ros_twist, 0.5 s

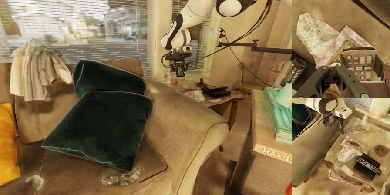R 595 -233 163, -15 -16 -98, 99 3 -15, 49. Camera 224 786 462, 51 -75 -42, -83 -56 0

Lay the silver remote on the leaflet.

twist: {linear: {x: -0.013, y: -0.089, z: -0.067}, angular: {x: 0.06, y: -0.15, z: -0.50}}
gripper: {position: 0.010}
